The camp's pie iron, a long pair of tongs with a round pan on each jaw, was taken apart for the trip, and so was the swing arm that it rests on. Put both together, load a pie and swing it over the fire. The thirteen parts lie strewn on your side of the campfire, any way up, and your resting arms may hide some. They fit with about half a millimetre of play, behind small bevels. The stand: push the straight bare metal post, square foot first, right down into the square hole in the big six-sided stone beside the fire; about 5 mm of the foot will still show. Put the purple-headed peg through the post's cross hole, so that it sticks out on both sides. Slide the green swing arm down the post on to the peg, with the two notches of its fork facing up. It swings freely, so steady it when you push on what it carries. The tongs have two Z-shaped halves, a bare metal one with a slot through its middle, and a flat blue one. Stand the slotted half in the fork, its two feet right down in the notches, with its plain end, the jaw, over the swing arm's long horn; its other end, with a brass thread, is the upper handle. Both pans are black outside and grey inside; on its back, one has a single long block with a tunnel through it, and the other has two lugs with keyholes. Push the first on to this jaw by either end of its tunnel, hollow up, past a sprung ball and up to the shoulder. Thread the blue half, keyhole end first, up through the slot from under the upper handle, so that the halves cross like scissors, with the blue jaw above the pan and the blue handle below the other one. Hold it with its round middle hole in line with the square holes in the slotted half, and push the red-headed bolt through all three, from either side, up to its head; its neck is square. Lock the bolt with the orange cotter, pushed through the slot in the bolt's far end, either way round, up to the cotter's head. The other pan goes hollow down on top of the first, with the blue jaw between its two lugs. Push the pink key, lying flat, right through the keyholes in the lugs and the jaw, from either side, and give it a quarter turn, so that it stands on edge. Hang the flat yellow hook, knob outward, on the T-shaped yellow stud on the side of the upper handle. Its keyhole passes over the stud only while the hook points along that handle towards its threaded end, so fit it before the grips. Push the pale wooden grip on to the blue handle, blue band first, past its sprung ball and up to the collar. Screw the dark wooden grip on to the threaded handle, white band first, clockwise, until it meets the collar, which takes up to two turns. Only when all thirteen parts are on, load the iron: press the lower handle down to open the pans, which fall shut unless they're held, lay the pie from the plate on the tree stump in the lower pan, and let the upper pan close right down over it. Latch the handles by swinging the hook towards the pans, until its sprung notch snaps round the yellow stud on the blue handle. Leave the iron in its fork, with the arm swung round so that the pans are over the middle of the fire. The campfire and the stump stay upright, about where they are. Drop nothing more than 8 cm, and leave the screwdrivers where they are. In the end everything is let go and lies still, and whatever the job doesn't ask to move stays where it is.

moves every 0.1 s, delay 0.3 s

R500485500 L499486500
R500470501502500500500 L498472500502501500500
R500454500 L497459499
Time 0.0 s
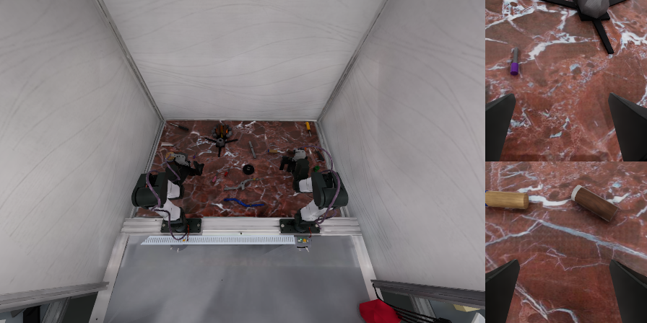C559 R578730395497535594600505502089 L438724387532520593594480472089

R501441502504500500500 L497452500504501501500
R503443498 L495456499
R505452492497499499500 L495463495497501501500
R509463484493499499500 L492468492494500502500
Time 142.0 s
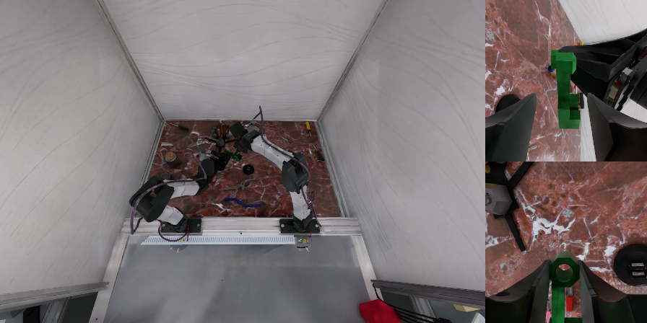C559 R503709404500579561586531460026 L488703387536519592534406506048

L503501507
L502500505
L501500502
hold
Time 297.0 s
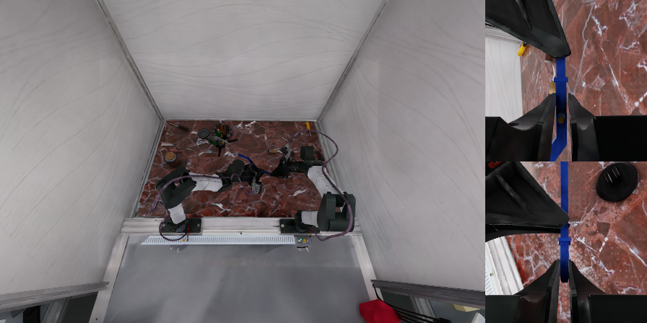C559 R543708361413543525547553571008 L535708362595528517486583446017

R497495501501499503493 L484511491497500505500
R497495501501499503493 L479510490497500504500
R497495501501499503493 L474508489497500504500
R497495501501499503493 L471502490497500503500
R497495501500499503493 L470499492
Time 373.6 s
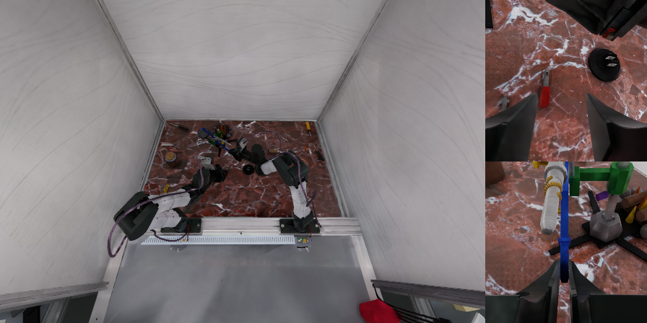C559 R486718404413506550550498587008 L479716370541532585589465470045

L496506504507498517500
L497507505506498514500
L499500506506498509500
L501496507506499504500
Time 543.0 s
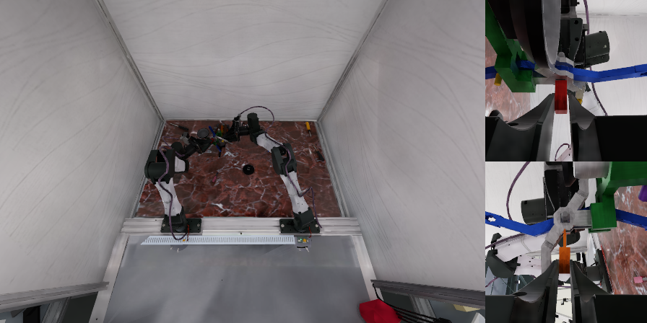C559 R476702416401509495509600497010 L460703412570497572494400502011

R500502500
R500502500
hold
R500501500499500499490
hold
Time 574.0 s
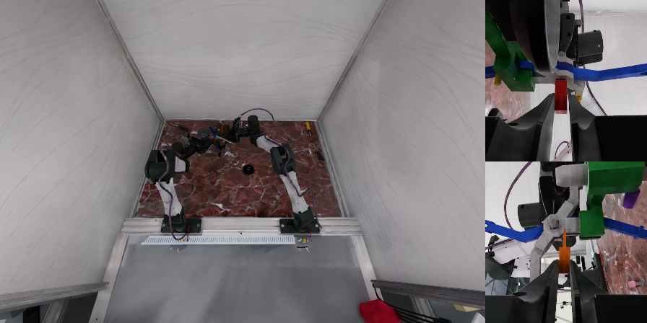C559 R476705417400507497507600497010 L461703411571497571494400502011

R500490499
R500490499
R500490499
R500490499
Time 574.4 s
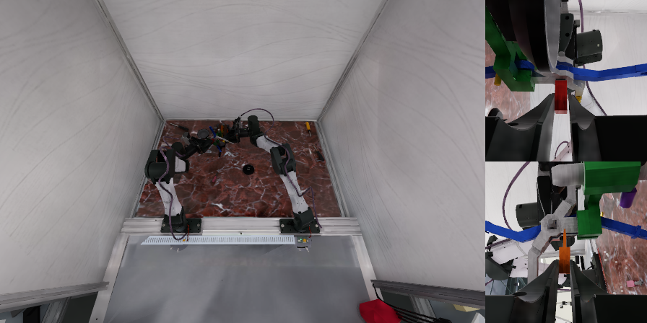C559 R476706417400508497508600497010 L461703411571497571494400502011

R500490499
R501490500
R501491500
R500493500
R500496499
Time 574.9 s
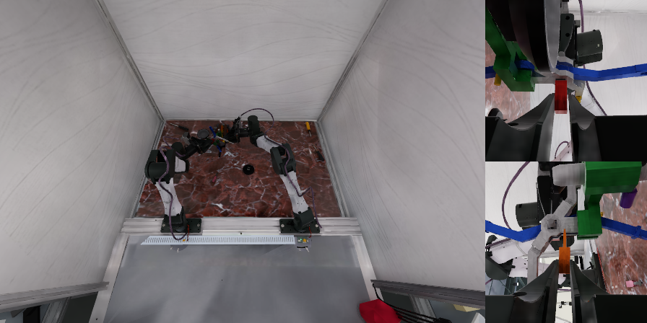C559 R476705417400508497508600498010 L461703411571497571494400502011

hold
hold
hold
R499498501494501500490
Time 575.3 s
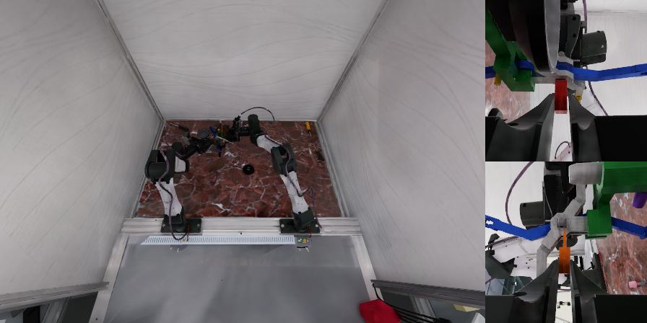C559 R476703417400507497507600499010 L461703411571497571494400502011

R499496502487502500490
R499496502488502500490
R499497502491502500490
R499498502496502500490
R500499502499501501490
R500500502
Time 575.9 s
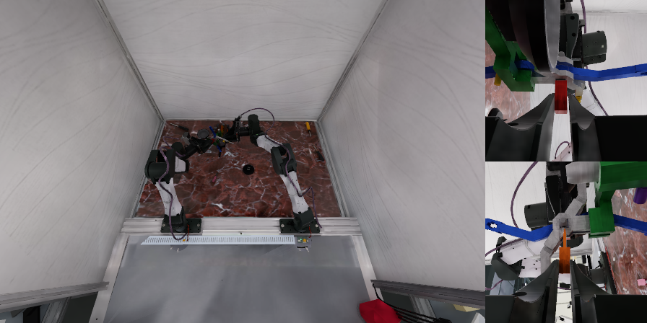C559 R476703417400507497507599492010 L461703411571497571494400502011

R500500502
hold
R500502501
R500502501
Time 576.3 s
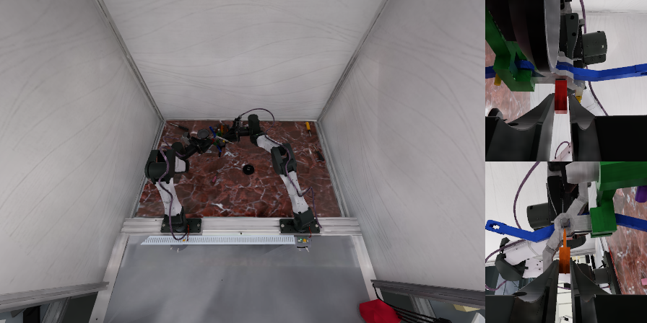C559 R476702417400507497507599490010 L461703411571497571494400502011

R500502501
hold
R500502501
R499502501
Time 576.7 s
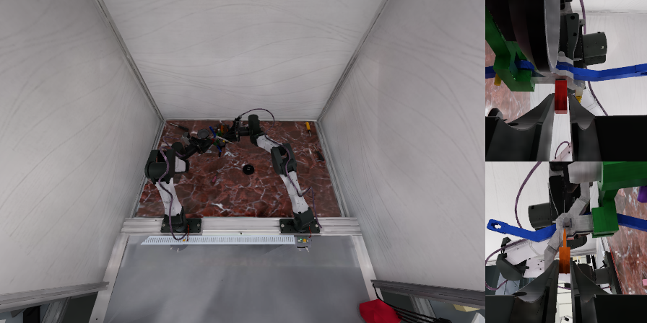C559 R476702417400506497506599490010 L461703411571497571494400502011

R500502501
hold
R500502501
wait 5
R500503501507500500490
R500504501513501501490
R500503502512500501490
R500503501509500501490
R500502500504500500490
R500502500501500500490
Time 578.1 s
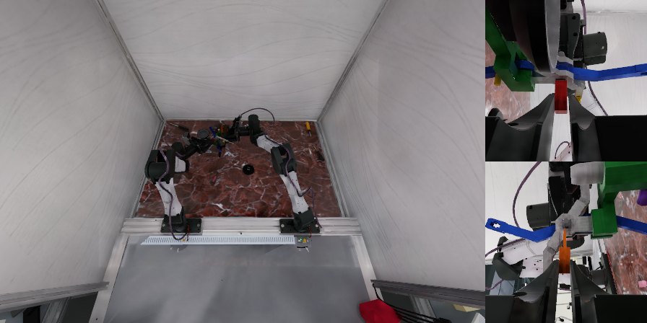C559 R476702418400506498506600497010 L461703411571497571494400502011

hold
hold
hold
hold
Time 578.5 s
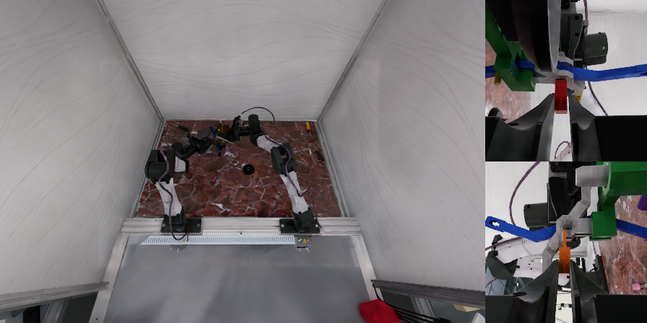C559 R476702418400505498505600499010 L461703411571497571494400502011

hold
R500503499
R501504497
R501504497
R501504498
hold
R501498499
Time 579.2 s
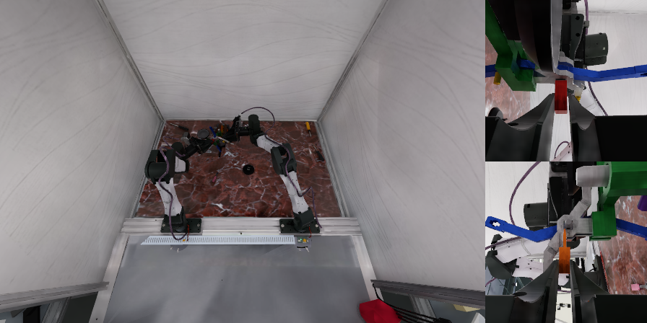C559 R476703417400505498505600500010 L461703411571497571494400503011

R501498499
hold
R500498499
R500497499
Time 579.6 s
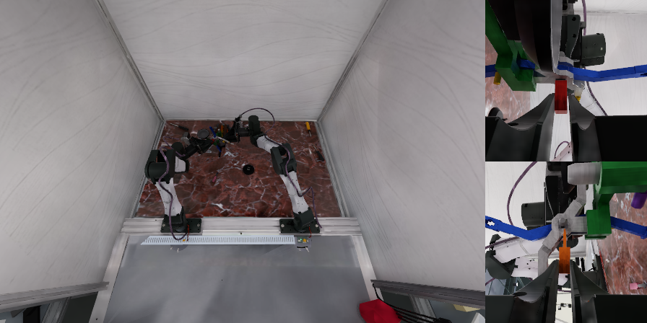C559 R476704417400506498506600499010 L461703411571497571494400503011

R500497500
R500496500
R500497500
R500497500
R500497500
R500497500
R500497500
R500497500
R500497500
R500497500
R500497500
R500497500
R500498500
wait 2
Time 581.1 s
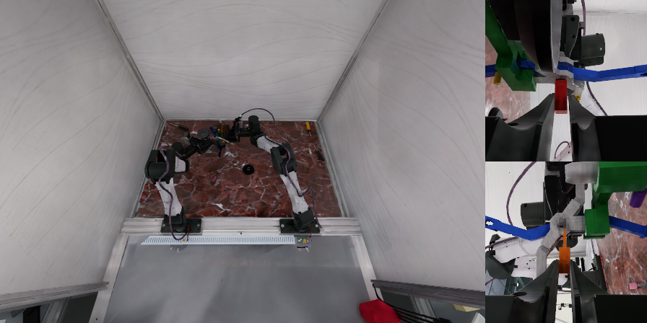C559 R476704417400506498506600499010 L461703411571497571494400503011

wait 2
R497500500
R494500500500502500490
R491501500
R492501501501503500490
R491501499
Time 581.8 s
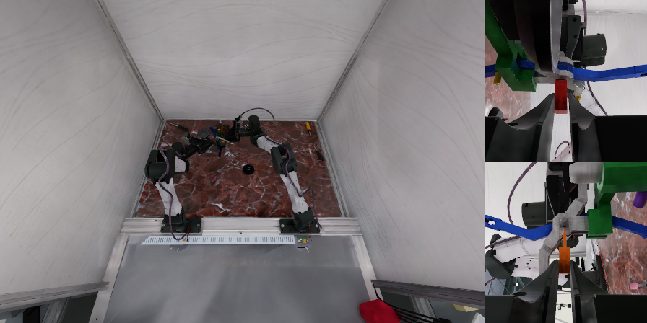C559 R476703417400506498506600499010 L461703411571497571494400503011

R489500497501502500490
R488501497
R487501497501502500490
R488500497
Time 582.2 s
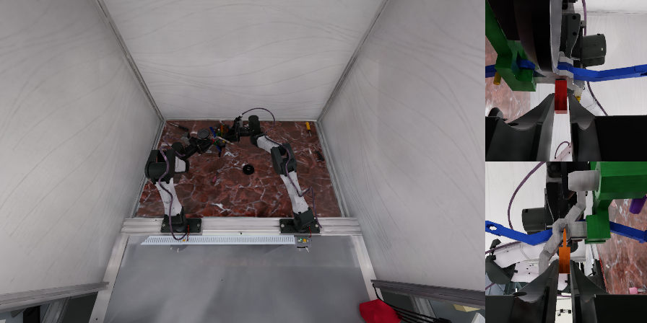C559 R476703419400506501506600499010 L461703411571497571494400503011

R489500496
R494500495
R498499496500498501490
R500499496
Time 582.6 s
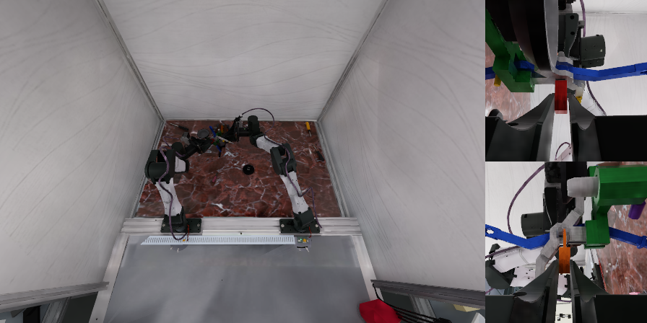C559 R475704419400506504506600499010 L461703411570497571494400501011

R499499496
R499499496
R499499496
R499499496
R499499496
R499499497
R499499497
R499499497
R499499497
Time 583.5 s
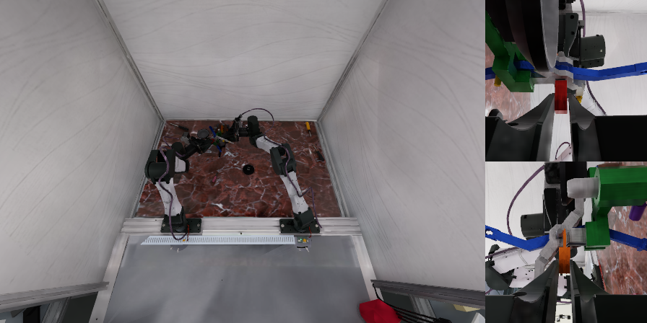C559 R474704419400506504506600500010 L461703411570497571494400501011

R499499497
R499499498
hold
hold
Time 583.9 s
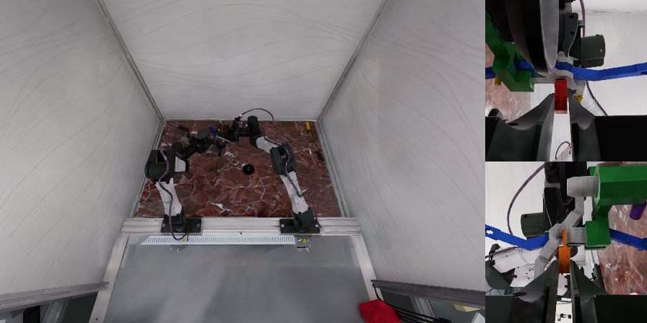C559 R474704419400506504506600499010 L461703411571497571494400501011

hold
R502499498501498501490
R505499497501497501490
R505499497501497501490
R507499497500496501491
R509499497500496501491
R509499498500497501491
